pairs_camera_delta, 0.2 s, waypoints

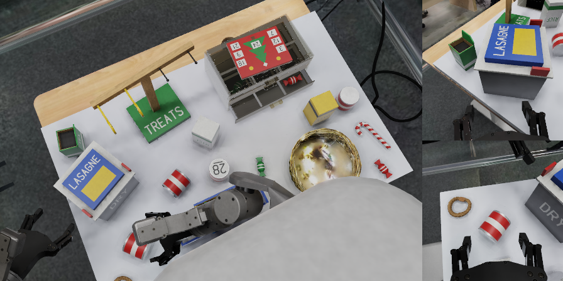R -130 214 890, -71 39 59, -30 -92 24, 72. L -342 177 910, 35 -63 69, 91 39 -10, 72. Camera 1012, 0 -27 -96

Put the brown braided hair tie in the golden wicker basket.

R: position x=-12 y=+19 z=+0 rotation rx=+0.2 ry=-0.4 rz=-3.3 | L: position x=+0 y=+0 z=+0
